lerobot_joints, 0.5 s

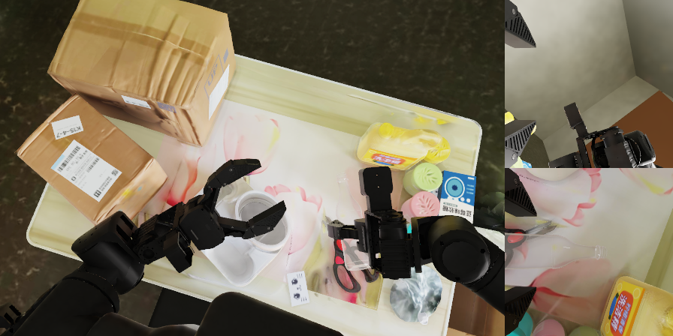R joints -65 -59 81 -128 -132 42 -67, 335 -136 97, 22 11 -97, 45 -89 0, 87. L joints 37 32 -6 -134 -14 -24 -6, 316 54 284, 72 -66 22, -47 -69 -55, 88. Camera 149 34 1055, 23 8 -97, 34 -94 0
{"right_j1.pos": -64.6, "right_j2.pos": -59.2, "right_j3.pos": 81.3, "right_j4.pos": -128.2, "right_j5.pos": -132.3, "right_j6.pos": 41.7, "right_j7.pos": -67.1, "right_grip.pos": 81, "left_j1.pos": 37.4, "left_j2.pos": 32.1, "left_j3.pos": -5.6, "left_j4.pos": -133.6, "left_j5.pos": -13.7, "left_j6.pos": -24.1, "left_j7.pos": -6.0, "left_grip.pos": 82}

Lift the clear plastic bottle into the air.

{"right_j1.pos": -60.4, "right_j2.pos": -56.4, "right_j3.pos": 83.5, "right_j4.pos": -123.2, "right_j5.pos": -123.3, "right_j6.pos": 40.5, "right_j7.pos": -61.8, "right_grip.pos": 72, "left_j1.pos": 37.3, "left_j2.pos": 32.1, "left_j3.pos": -5.6, "left_j4.pos": -133.6, "left_j5.pos": -13.7, "left_j6.pos": -24.1, "left_j7.pos": -6.1, "left_grip.pos": 82}
